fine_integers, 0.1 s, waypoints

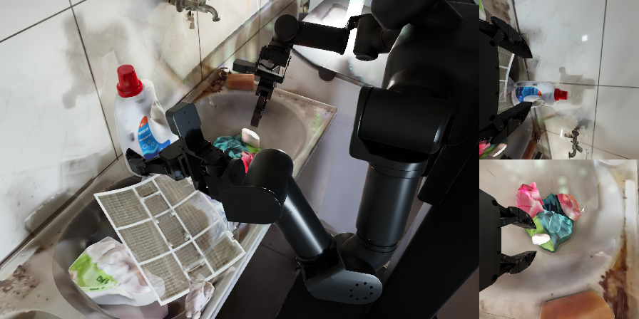R 469 -185 -34, 12 23 -96, 26 -95 -20, 59. L 480 325 284, 93 -27 -26, -27 -96 1, 105. Camera 1 770 868, 34 -60 -72, -87 -49 0
46906,-18470,-3391,-28907,-3578,-2261,5867,47997,32543,28424,23442,-3158,17839,10520

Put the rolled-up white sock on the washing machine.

47080,-18132,-4681,-28934,-3580,-2240,5812,47997,32543,28424,23442,-3158,17839,10520
